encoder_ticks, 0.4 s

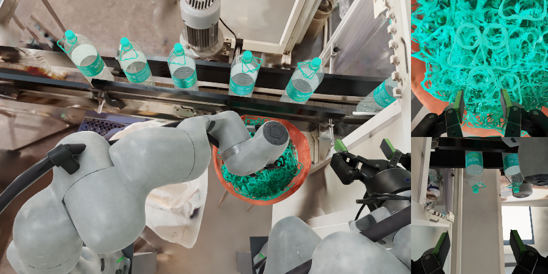R joints -50 -98 -1 -161 39 104 136, 239 -361 531, 83 -3 -56, 2 100 -2, 88. L joints -39 28 -21 -114 14 138 -65, 305 -218 76, -1 1 -100, -5 -100 -1, 56. Camera 50 -33 1084, 35 -2 -94, -2 -100 1
1485,936,2035,219,2490,3233,3597,88,1600,2364,1808,751,2203,3618,1310,56

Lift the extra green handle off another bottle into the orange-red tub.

1485,936,2035,219,2490,3233,3597,88,1593,2388,1817,761,2216,3644,1299,42
